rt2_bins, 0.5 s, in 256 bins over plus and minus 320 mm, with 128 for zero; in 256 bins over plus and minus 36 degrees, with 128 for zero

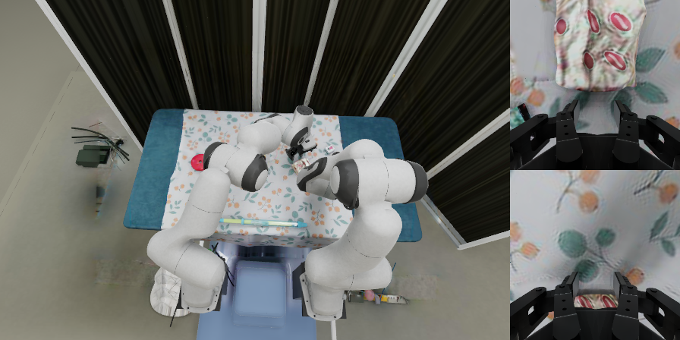R 416 -251 23, 8 4 -100, -49 87 0, 42. L 591 -152 24, -8 -4 -100, -49 87 0, 42. Camera -125 36 1208, 46 2 -89, 6 -100 1

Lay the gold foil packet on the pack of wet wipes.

0 136 132 128 128 128 128 129 120 124 128 128 128 128 129
